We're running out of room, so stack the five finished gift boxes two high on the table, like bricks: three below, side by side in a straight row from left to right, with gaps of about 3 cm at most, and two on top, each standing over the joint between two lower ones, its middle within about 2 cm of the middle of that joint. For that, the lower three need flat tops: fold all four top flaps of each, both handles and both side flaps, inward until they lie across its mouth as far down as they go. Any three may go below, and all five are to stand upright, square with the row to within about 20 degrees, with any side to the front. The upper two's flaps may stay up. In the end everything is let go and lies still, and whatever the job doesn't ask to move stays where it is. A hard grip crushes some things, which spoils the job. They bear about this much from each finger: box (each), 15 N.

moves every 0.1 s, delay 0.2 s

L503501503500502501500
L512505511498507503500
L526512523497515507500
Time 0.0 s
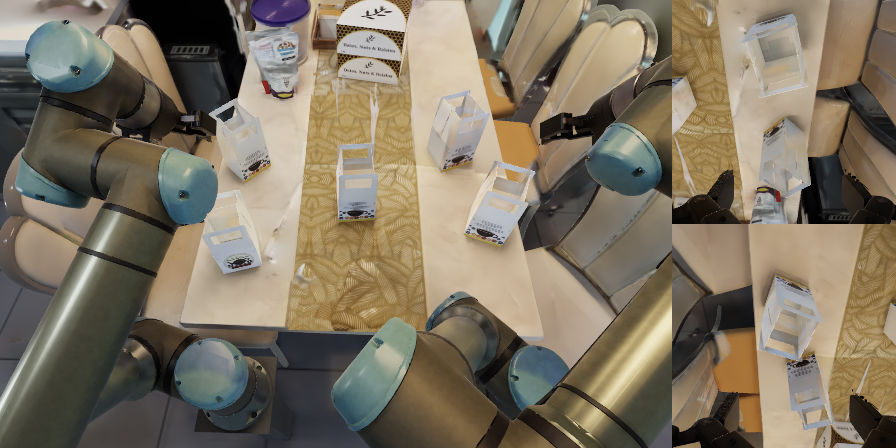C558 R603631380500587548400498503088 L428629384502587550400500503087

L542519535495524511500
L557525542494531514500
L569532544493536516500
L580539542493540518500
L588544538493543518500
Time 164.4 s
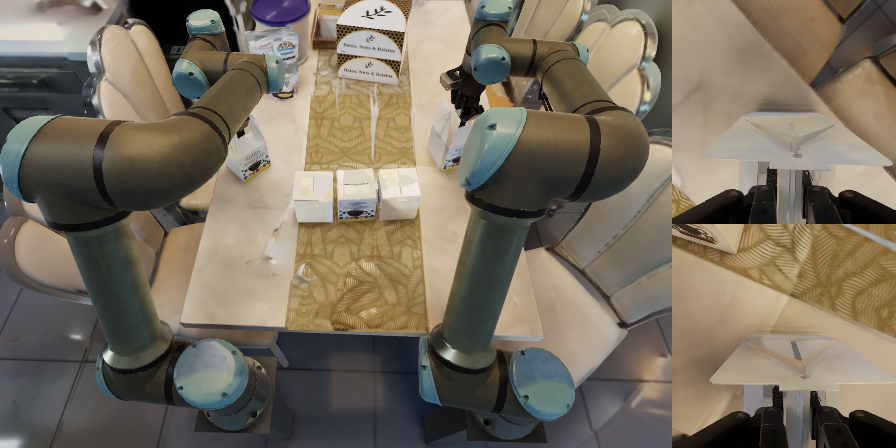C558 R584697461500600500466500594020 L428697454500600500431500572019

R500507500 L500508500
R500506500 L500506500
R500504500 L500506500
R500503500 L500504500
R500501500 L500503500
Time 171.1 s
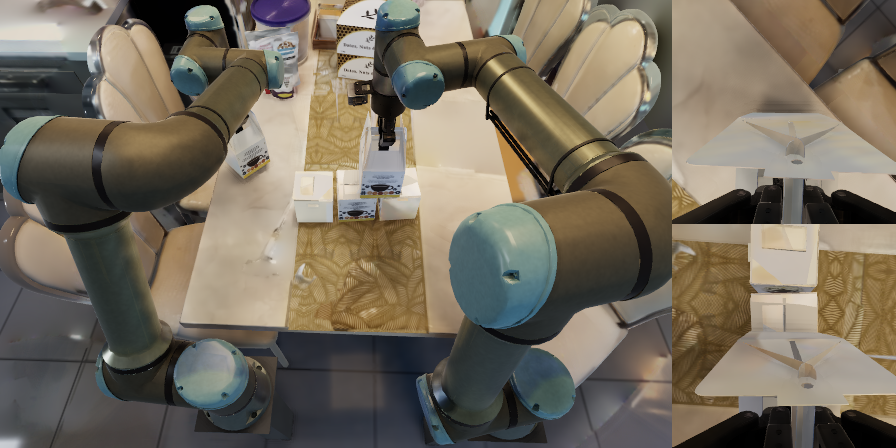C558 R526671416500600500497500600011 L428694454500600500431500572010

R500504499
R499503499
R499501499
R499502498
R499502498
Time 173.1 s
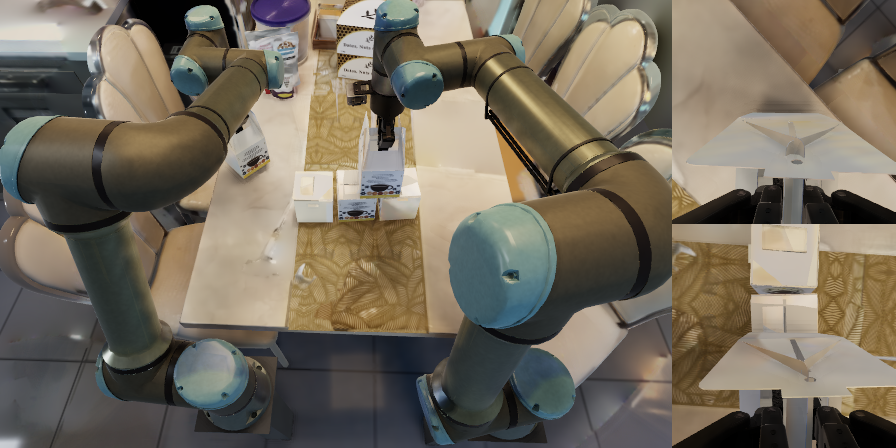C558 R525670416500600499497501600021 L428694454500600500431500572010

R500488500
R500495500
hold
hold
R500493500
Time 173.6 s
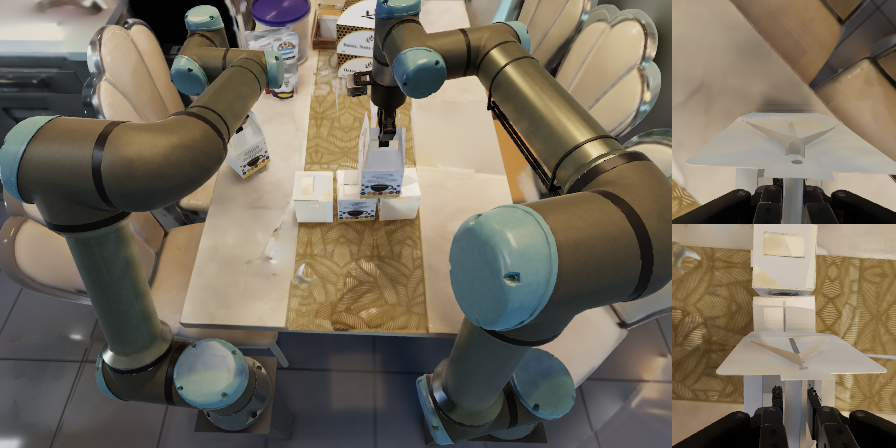C558 R525665416500600500497500600021 L428694454500600500431500572010

R500487500
R500482500
R500483500
R500483500501500500540
R500483500501500500540
R500482500500500500540
R500482500500500500540
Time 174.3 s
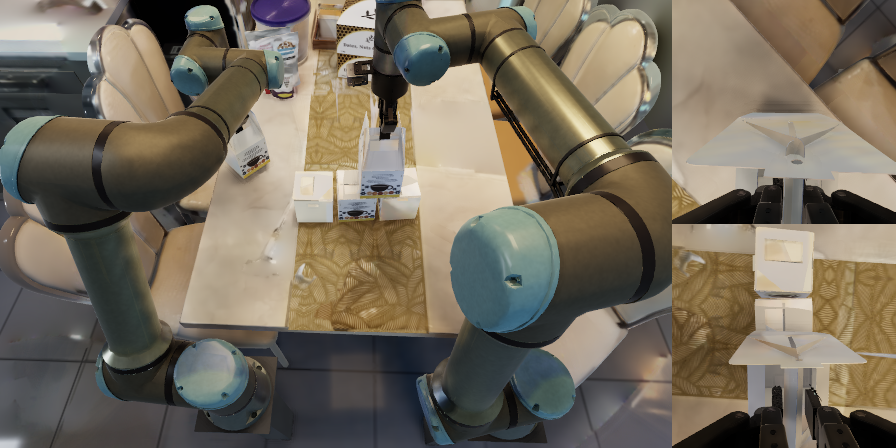C558 R525658416500600500497500600033 L428694454500600500431500572010

R500483500500500500540
R500485500500500500530
R500483500500500500518
R500489500500500500506
R500496500
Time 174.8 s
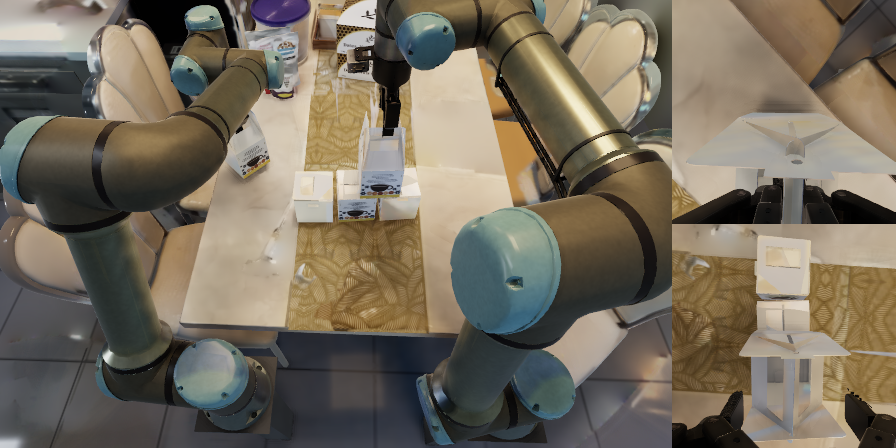C558 R525650415500600500497500600087 L428694454500600500431500572010

hold
hold
R518495500
R551485498
R565481496
R543487496
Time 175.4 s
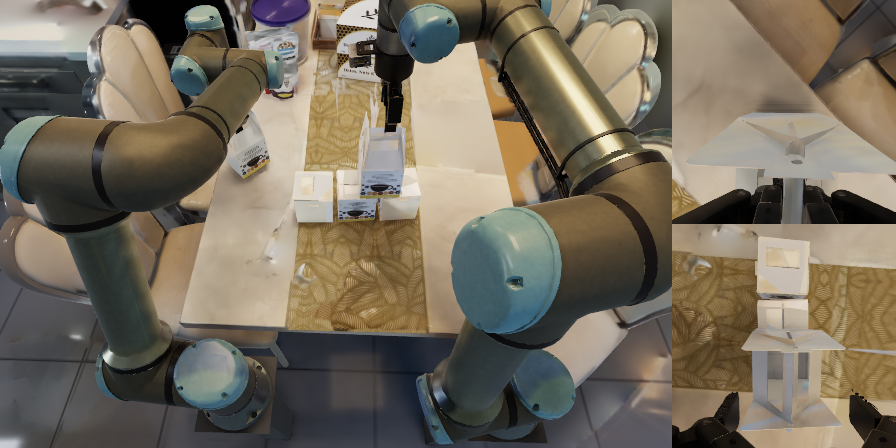C558 R532647415500600500497500600088 L428694454500600500431500572010

R513496498
hold
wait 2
R527497501
R577492498
R598491494
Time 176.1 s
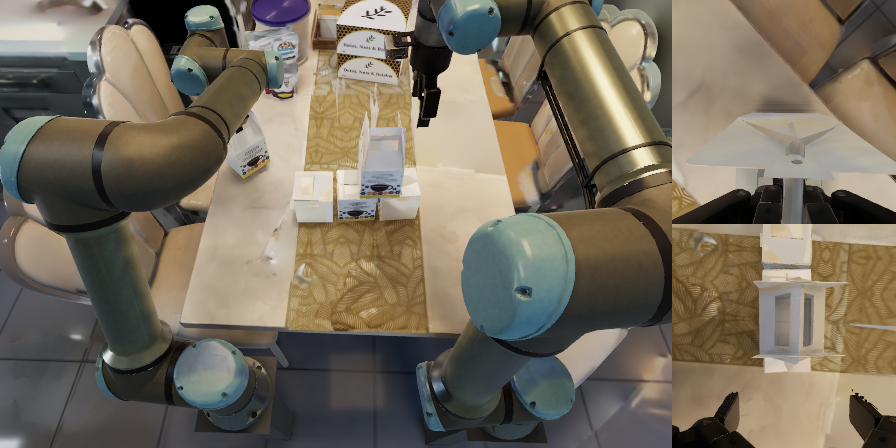C558 R543644414500600500497500600088 L428694454500600500431500572010

R565494494
R520498497
hold
hold
hold
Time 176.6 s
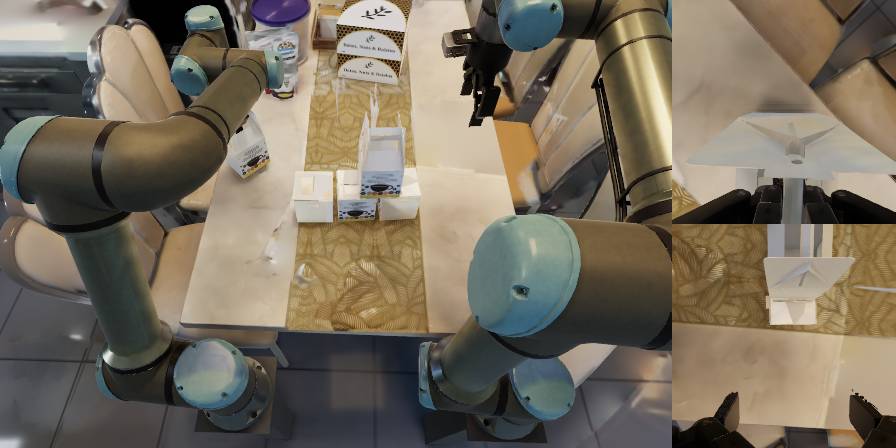C558 R568641411500600500497500600088 L428694454500600500431500572010

L509485496500502500500
L528450487500508500500
L544418476500514500500
L540422476500513500500
L521458485500507500500
L506488496
L501500500
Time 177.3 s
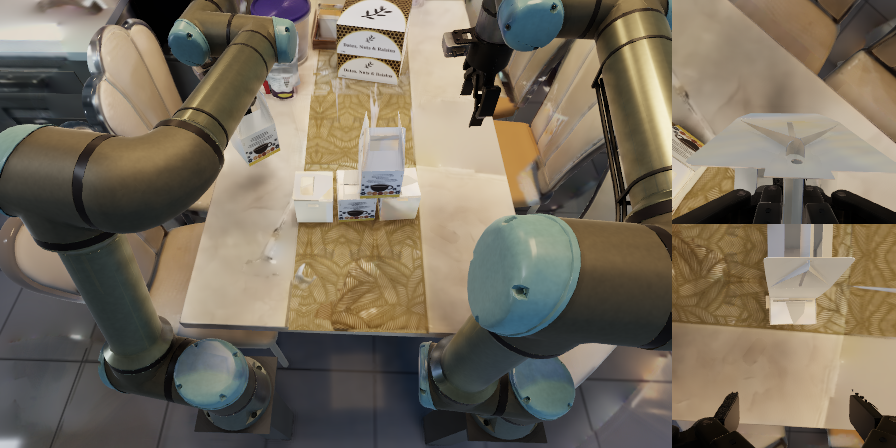C558 R568641411500600500497500600088 L441669446500600500442500581010

hold
hold
L515499495500504500500
L549497482500514500500
L591495462500526500500
L617495442500535500500
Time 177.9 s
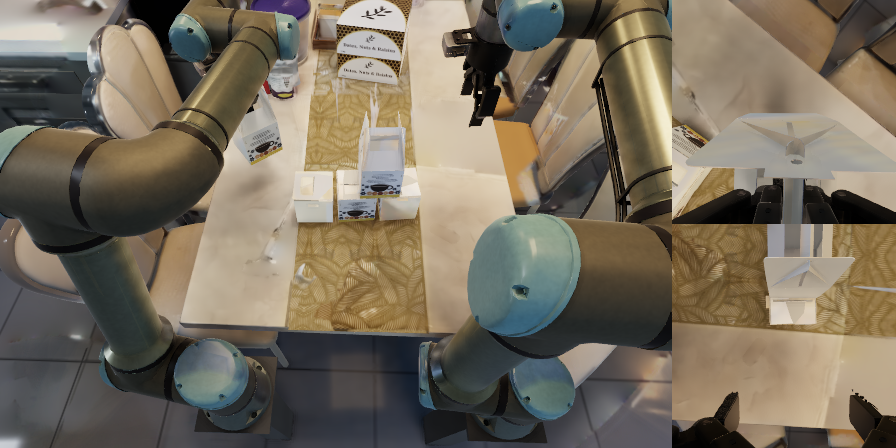C558 R568641411500600500497500600088 L446668444500600500446500584010

L616496430500538500500
L597498430500534500500
L562499449501524500500
L528500474501511500500
L506500494
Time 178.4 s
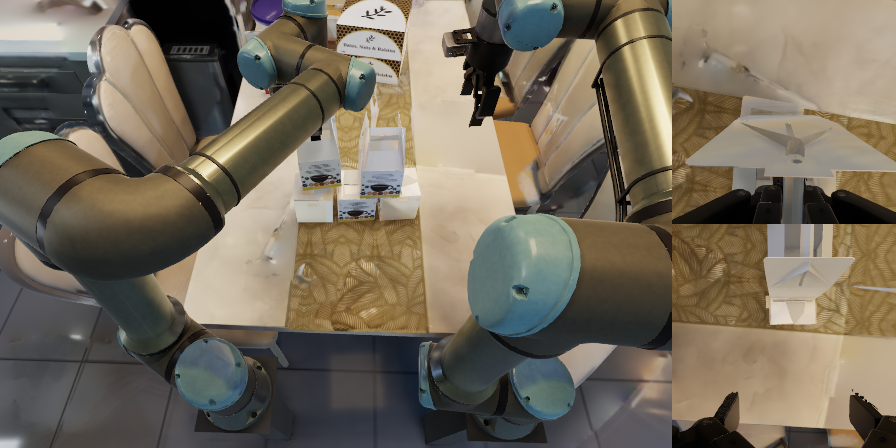C558 R568641411500600500497500600088 L490667415500600500495500600010

hold
hold
hold
hold
L501503501
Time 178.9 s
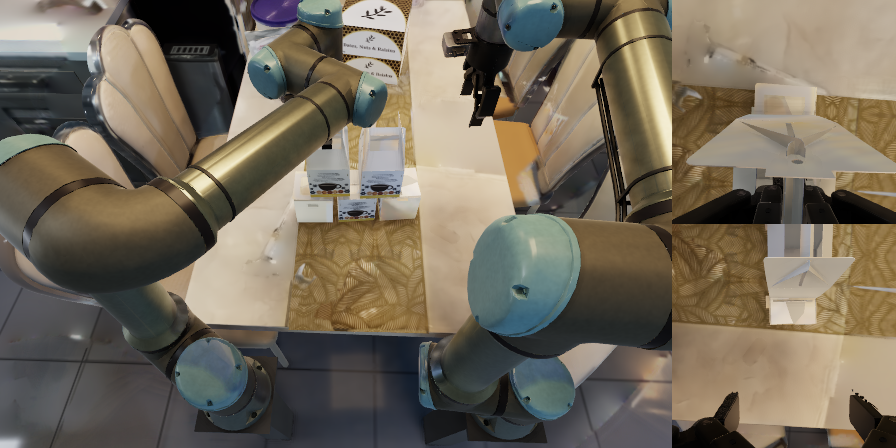C558 R568641411500600500497500600088 L492667413500600500497500600010

L503506501
L503508501
L503508500
L503506500
L503506500
L503506500
L502506500
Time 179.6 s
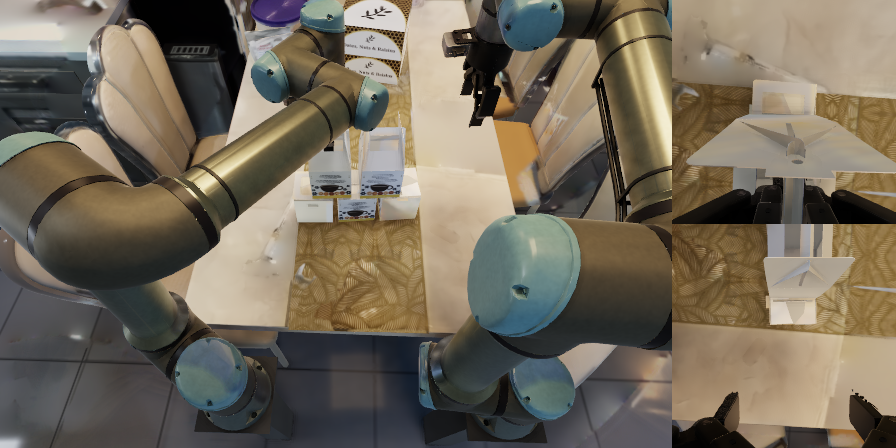C558 R568641411500600500497500600088 L493669414500600501497499600010

L502505500
L501504500
L502504500
L502504499
L502504499
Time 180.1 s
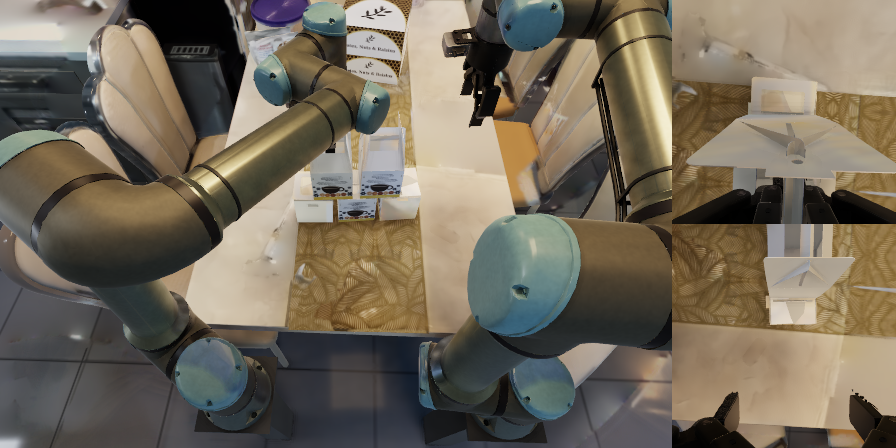C558 R568641411500600500497500600088 L494671414500600501497499600010

L501504499
L501502500
L501503500
L501503499
L501503499
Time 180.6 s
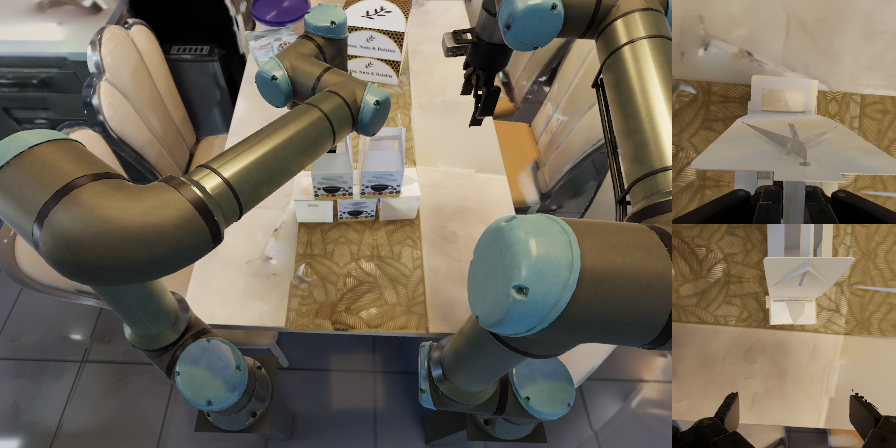C558 R568641411500600500497500600088 L494672414500600501497499600010

L501504499
L502503499
L502503499
L501503498499500500509
L500502499499500500509
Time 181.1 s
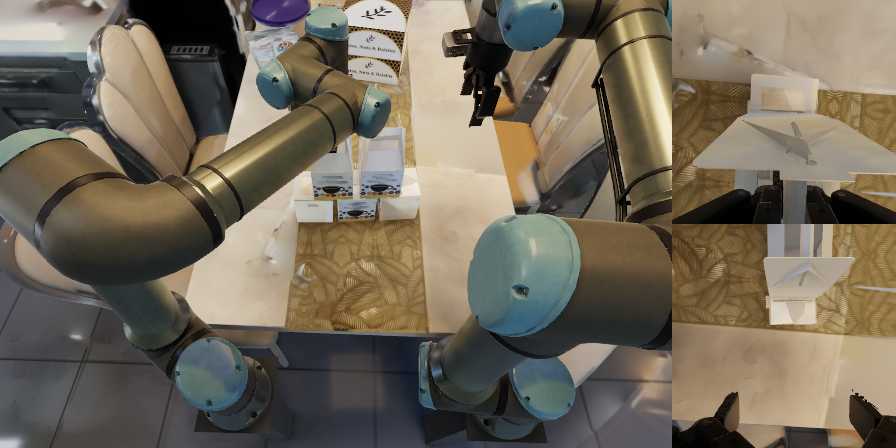C558 R568641411500600500497500600088 L495673414500600501497499600010

L500502499499500500508
hold
hold
hold
L500495500
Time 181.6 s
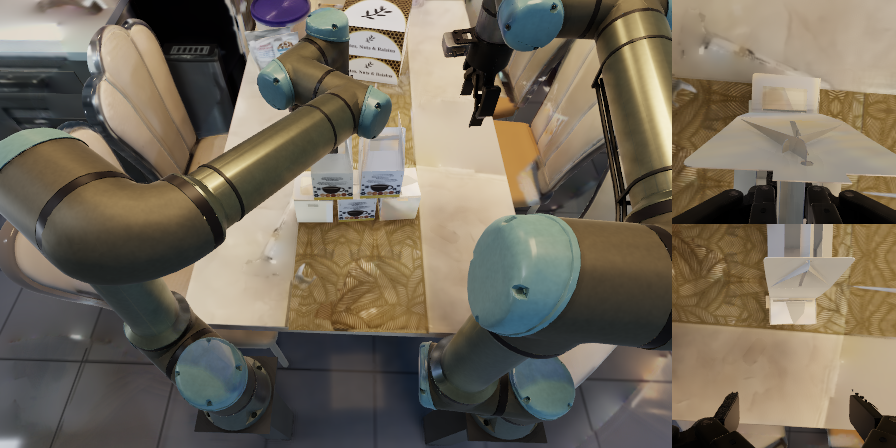C558 R568641411500600500497500600088 L495673413500600500497500600019

L500488500
L500483501
L500482501
L500482501
L500488500
L500494500
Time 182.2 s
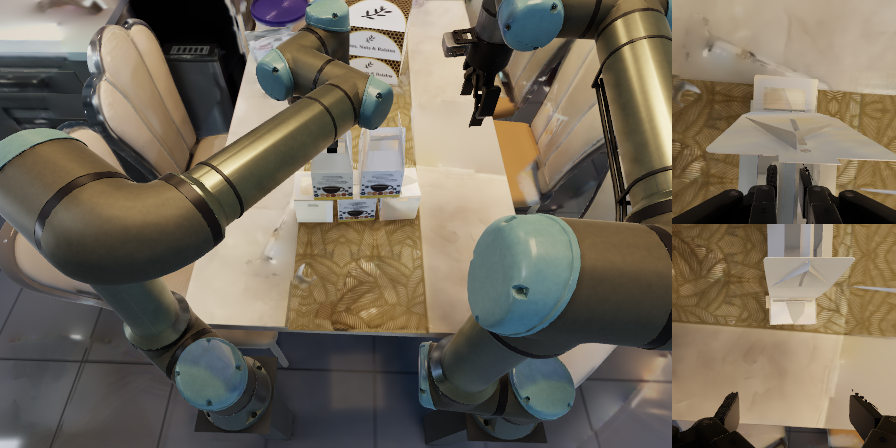C558 R568641411500600500497500600088 L495668414500600499497501600019

hold
hold
L500493499
L500487499
L500482500
L500483500
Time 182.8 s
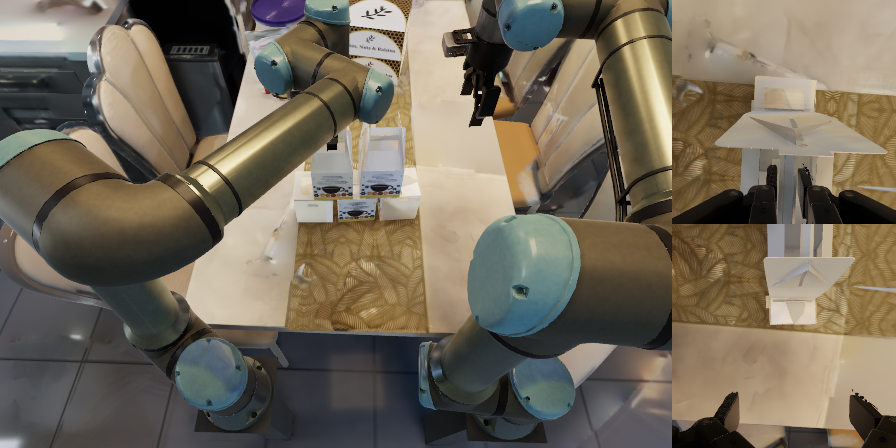C558 R568641411500600500497500600088 L495664414500600500497500600019

L500483500500500500540
L500483500500500500540
L500482500501500500540
L500482500501500500540
L500482500500500500540
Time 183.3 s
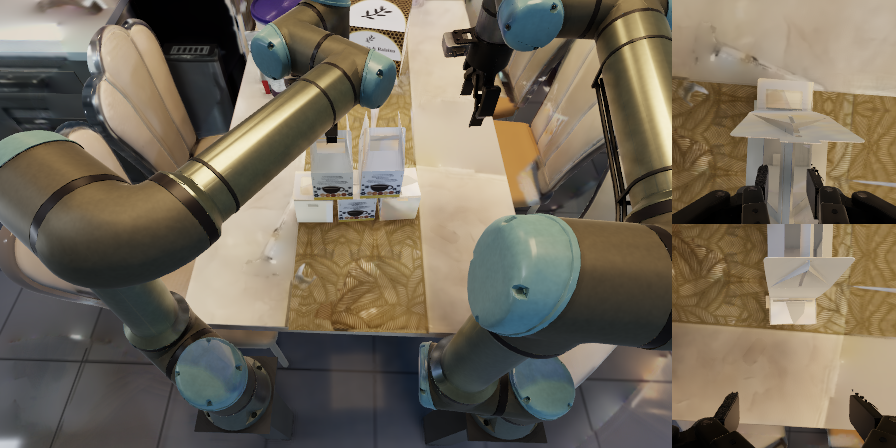C558 R568641411500600500497500600088 L495657414500600500497500600047

L501482500500500500527
L501484500500500500514
L500491500
L500495500
hold
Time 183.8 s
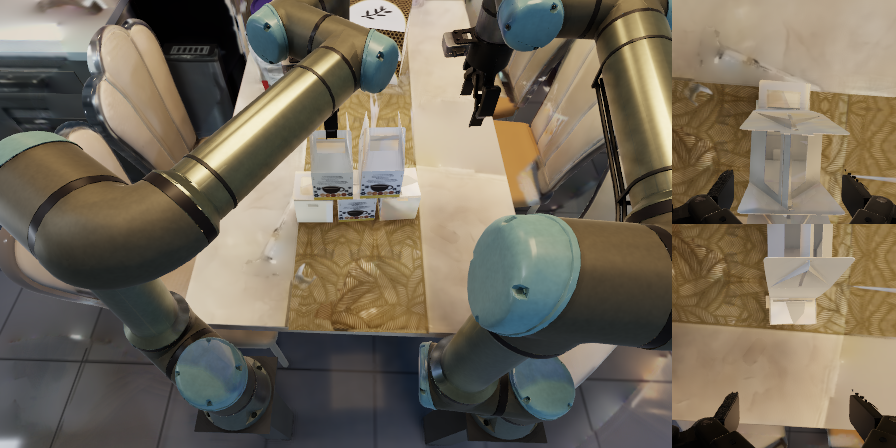C558 R568641411500600500497500600088 L495650414500600500497500600087

hold
L472493499
L413478492
L362467478
L397476480
L431485480
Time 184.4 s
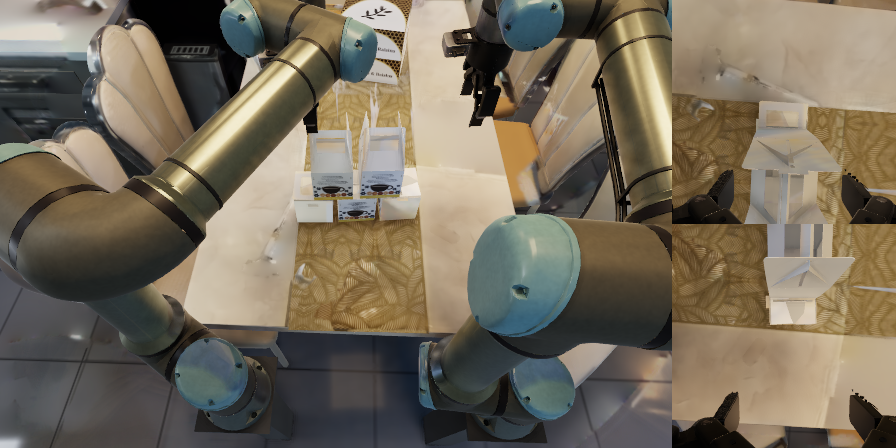C558 R568641411500600500497500600088 L464642411500600500497500600087

L476495492
L480496493
hold
hold
hold
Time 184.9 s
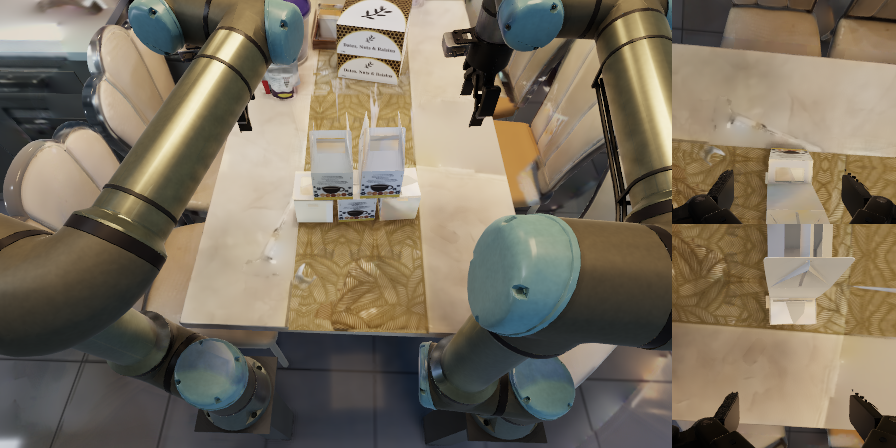C558 R568641411500600500497500600088 L452639408500600500497500600087

hold
hold
hold
hold
hold
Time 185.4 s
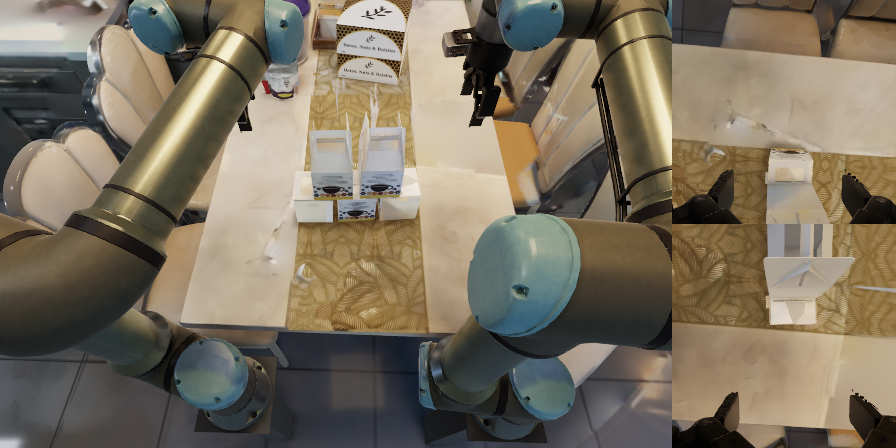C558 R568641411500600500497500600088 L452639408500600500497500600087

hold
hold
hold
hold
hold
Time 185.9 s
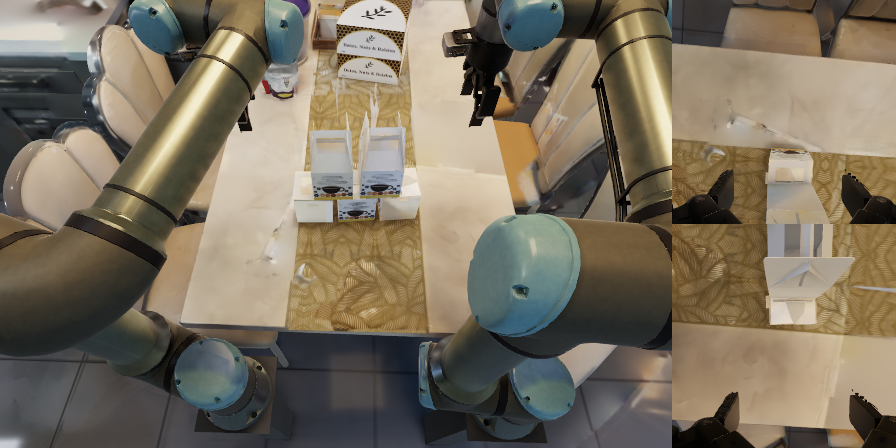C558 R568641411500600500497500600088 L452640408500600500497500600087

done
